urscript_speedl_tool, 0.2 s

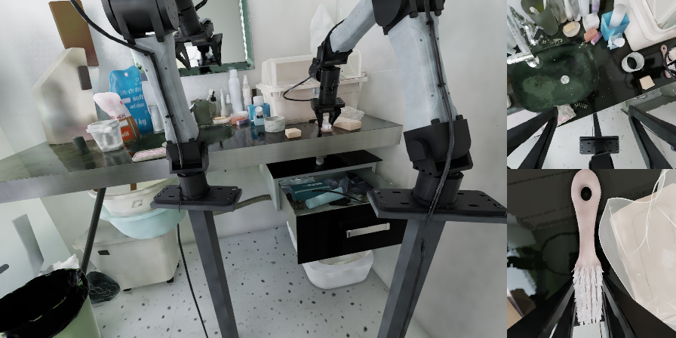R 240 214 780, 0 98 21, 100 0 -2, 33. L -151 -27 731, 10 89 45, 98 -1 -20, 98. Camera 539, -4 42 91, 100 10 0

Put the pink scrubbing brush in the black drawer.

speedl(in_tool([0.000, 0.003, -0.060, 0.00, 0.02, 0.00]), a=5) # right
rq_move(255) # right
speedl(in_tool([0.000, 0.000, 0.000, 0.00, 0.00, 0.00]), a=5) # left
rq_move(0) # left
